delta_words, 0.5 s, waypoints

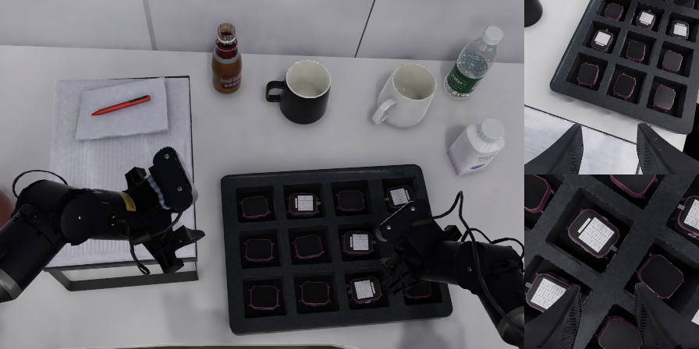R 261 851 248, -22 92 31, 79 -2 62, 41. L -61 738 261, 55 80 24, 42 -1 -91, 41. Camera 933, 5 91 41, 100 -6 0

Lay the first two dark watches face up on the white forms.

R left 42 up 2 near 27 tipnear 2 ccw 37 tipright 1 close 1 L right 110 down 82 near 62 tipnear 3 cw 20 tipleft 14 close 1
